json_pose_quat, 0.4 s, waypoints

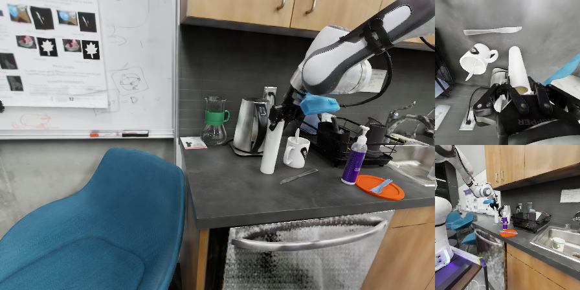R 616 -47 182, 43 -3 -90, 7 100 0, 50. Camera 105 572 410, 75 -54 -38, -55 -83 8
{"arm": {"position": [0.616, -0.047, 0.182], "rotation": [0.220, 0.034, 0.975, -0.007], "gripper": 0.050}}

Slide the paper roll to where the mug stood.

{"arm": {"position": [0.598, -0.022, 0.201], "rotation": [0.216, 0.034, 0.976, -0.006], "gripper": 0.042}}
